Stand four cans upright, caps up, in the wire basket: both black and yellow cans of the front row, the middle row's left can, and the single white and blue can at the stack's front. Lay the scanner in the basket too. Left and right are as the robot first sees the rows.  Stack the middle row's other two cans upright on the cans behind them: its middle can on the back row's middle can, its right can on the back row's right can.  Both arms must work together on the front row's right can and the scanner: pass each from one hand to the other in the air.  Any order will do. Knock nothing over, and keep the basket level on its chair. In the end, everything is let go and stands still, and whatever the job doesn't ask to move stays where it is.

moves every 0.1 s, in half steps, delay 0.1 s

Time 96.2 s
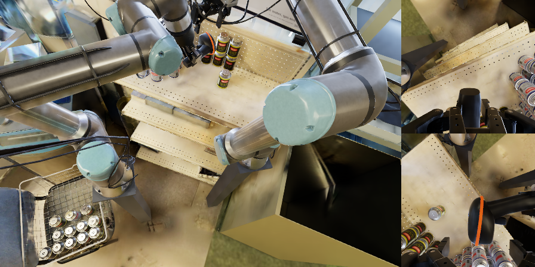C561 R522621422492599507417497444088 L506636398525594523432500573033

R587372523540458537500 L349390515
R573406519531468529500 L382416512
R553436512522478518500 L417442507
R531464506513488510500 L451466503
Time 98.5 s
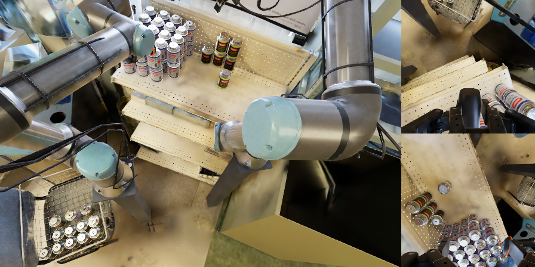C561 R533605425473594520429495429088 L443666416493598517426484566033

L295660453477490529490
L236702398465486533490
L297654408471490525490
L351614424478492517490
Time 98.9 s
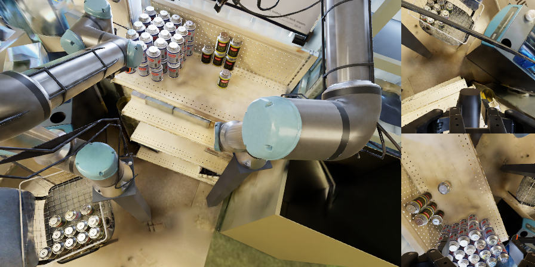C561 R533605425473594520429495429088 L414687409480598505425481564033

L315640368469490519490
L359608392476494514490
L311644318461490515490
L356612349469492512490
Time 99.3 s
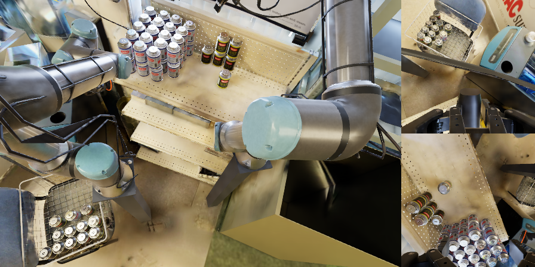C561 R533605425473594520429495429088 L397700398473596495424482563033

L337632287459490512490
L382598331468492508490
L379606285461492505490
L414576333470494504490
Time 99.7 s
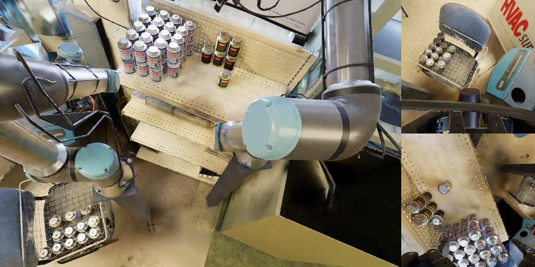C561 R533605425473594520429494429088 L379715376469593480423488562033

L420578305466494502490
L435570307467494500490
L450558330473494498490
L468542375480496498490
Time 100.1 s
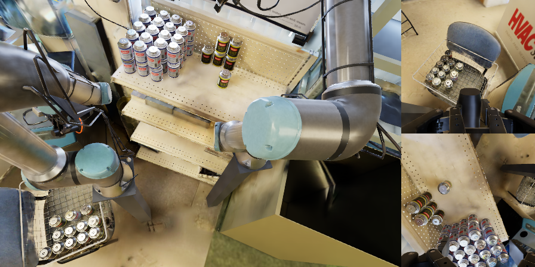C561 R533605425473594520429494429088 L367725351469588465421496561033

L482524422489498499490
L492514458493498501490
L495506478
L499504488
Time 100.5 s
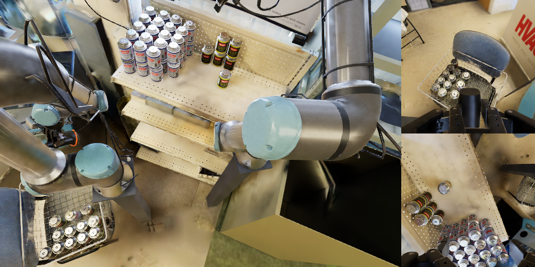C561 R533605425473594520429494429088 L365728342470587461420500561033

L499502493
L499502496
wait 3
L500502500499500498490
L495506507499502496490
L488514520497502490490
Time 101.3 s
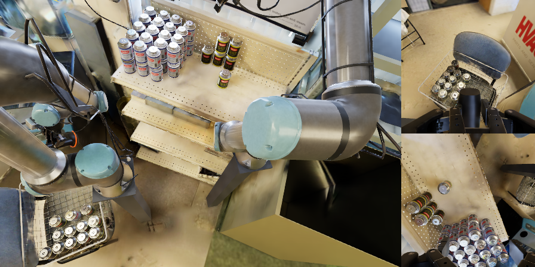C561 R533605425473594520429494429088 L365728342470586460420500560033

L477524536498504484490
L466536550495506478490
L451554561495508471490
L436574571496510465490
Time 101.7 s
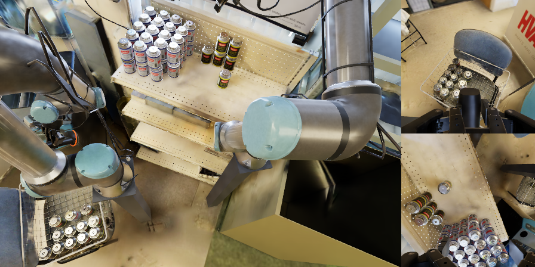C561 R533605425473594520429494429088 L362731346475588459422507562033

L417598576498512458490
L401624575501514456490
L384654569504516451490
L369684557509518450490
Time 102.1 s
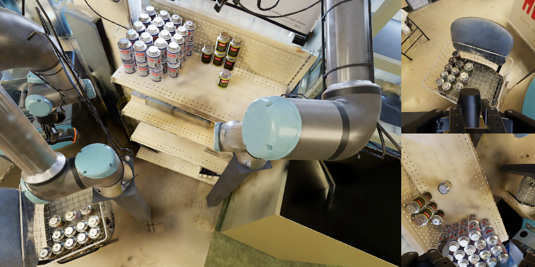C561 R533605425473594520429494429088 L352743355489590459427521565033

L357716539513520449490
L388676522512516460490
L386698501516516462490
L384724479520518461490
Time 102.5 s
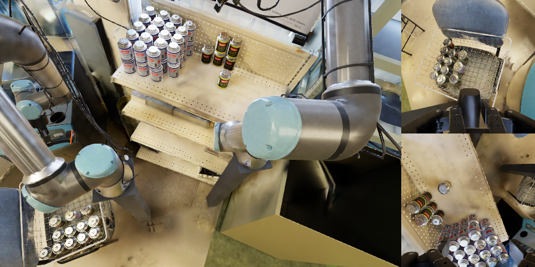C561 R533605425473594520429494429088 L337766360504593463437531572033

L411682478516514469490
L408716458522516467490
L411744435527518466490
L433700444523514474490
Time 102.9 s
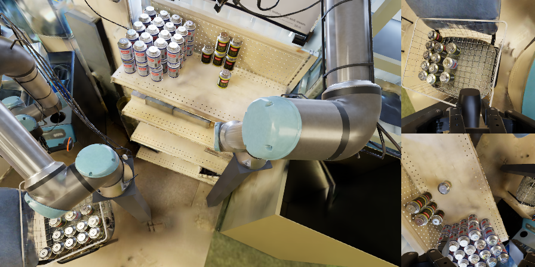C561 R533605425473594520429494429088 L325791356515594470447533578033

L437730423527516473490
L450752402531516475490
L464704416525514480490
L476728399531516481490
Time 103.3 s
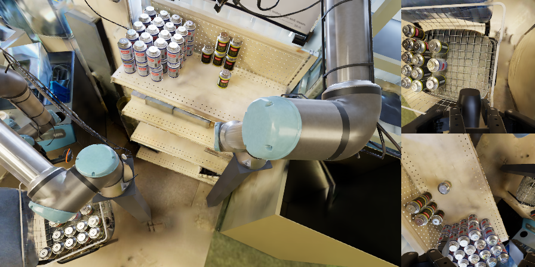C561 R533605425473594520429494429088 L317819347524595480456529585033

L495742384533516484490
L501692408527512486490
L517708395530514489490
L535710389531514491490
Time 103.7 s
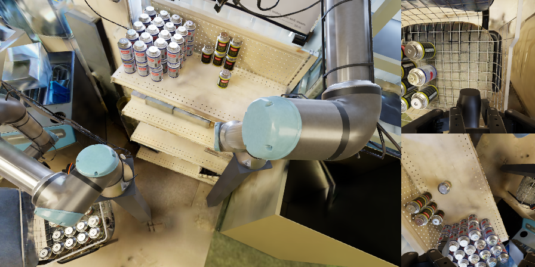C561 R533605425473594520429494429088 L316845335530595490463521590033

L550720382534516491490
L545672406526512495490
L555664411526512495490
L560648417525510496490
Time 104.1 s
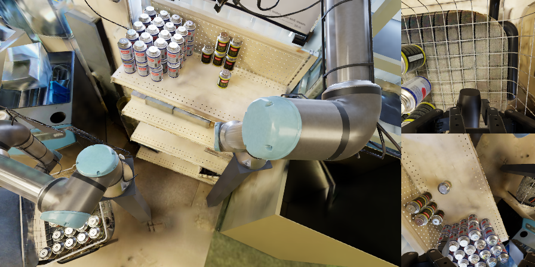C561 R533605425473594520429494429088 L321868322532595500469511594033

L563638425524510499490
L559618436520508500490
L547588453516506500490
L532558470510504500490
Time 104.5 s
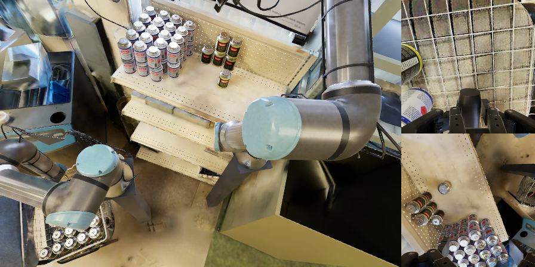C561 R533605425473594520429494429088 L327883314533594507472503596033

L519534482506502501490
L511518491
L505508496
L502504499
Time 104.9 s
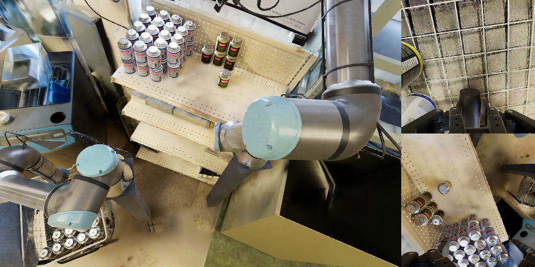C561 R533605425473594520429494429088 L330888311533594509473500596033

hold
hold
hold
L501500502500500500528
L501500502500500500528
